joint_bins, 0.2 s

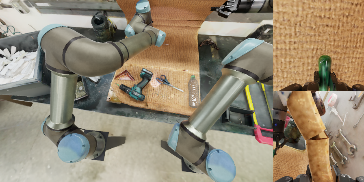R joints 58 -31 25 -38 -18 17, 852 -376 304, 31 93 -21, 89 -20 42, 32. L joints 60 -45 69 -130 -93 60, 773 -2 83, 20 -17 -96, 98 2 20, 18. Camera 77 1 748, 38 9 -92, 10 -99 -6

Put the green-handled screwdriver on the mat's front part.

128 128 128 128 128 128 0 118 118 145 120 131 118 1
